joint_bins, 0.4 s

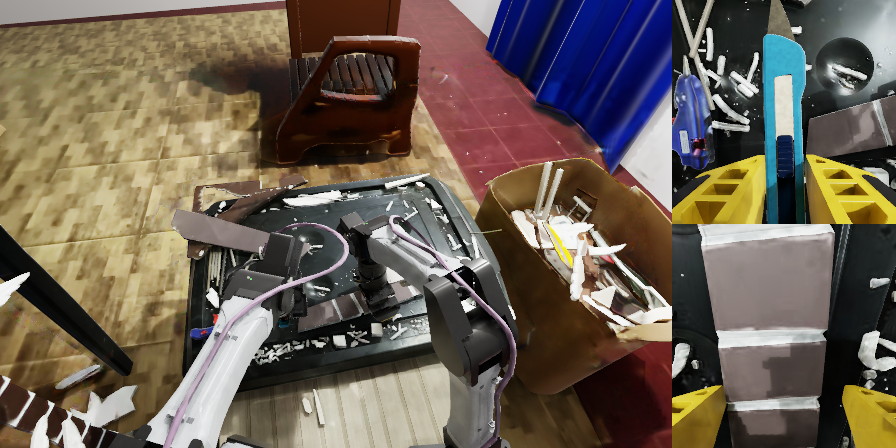R joints 24 112 84 -66 8 97, 328 -71 21, -1 -14 -99, -96 -29 5, 75. L joints -17 74 59 -53 -8 -17, 284 133 109, 41 2 -91, 4 -100 0, 24. Camera -59 43 785, 63 -4 -78, -6 -100 0

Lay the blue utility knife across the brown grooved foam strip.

110 123 150 104 128 109 205 120 132 129 129 125 120 51
